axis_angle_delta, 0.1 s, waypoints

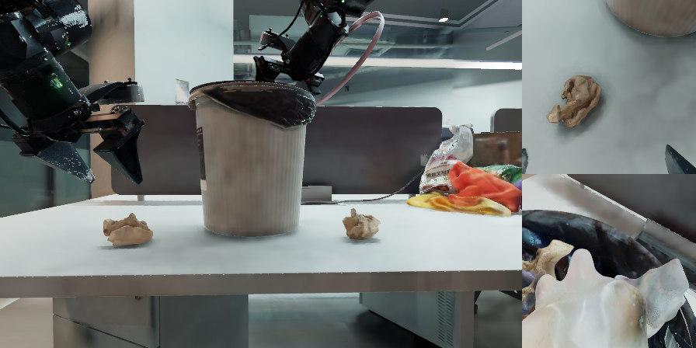R 563 -17 268, 65 55 -51, 65 -76 0, 87. L 338 206 111, 61 -23 -75, -34 -94 1, 86. Camera -33 -7 122, 100 2 -2, 2 -100 0

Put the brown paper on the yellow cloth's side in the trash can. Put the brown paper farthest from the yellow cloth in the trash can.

right position: -0.2 0.5 -0.7; rotation: 0.27 0.42 0.87 1.7; gripper: 8.8
left position: 0.1 0.4 -0.7; rotation: -0.02 -0.99 -0.11 0.7; gripper: 8.8
